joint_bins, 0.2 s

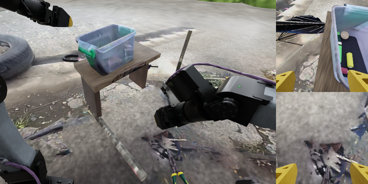R joints 55 69 60 -50 15 22, 209 -91 195, 51 27 -82, 47 -88 1, 60. L joints 16 98 126 -68 39 21, 416 321 419, 74 -44 -51, -45 -89 10, 60. Camera -101 -1 556, 76 5 -65, 10 -99 4

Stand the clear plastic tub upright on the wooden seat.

128 128 128 128 128 128 166 138 128 128 123 136 135 165
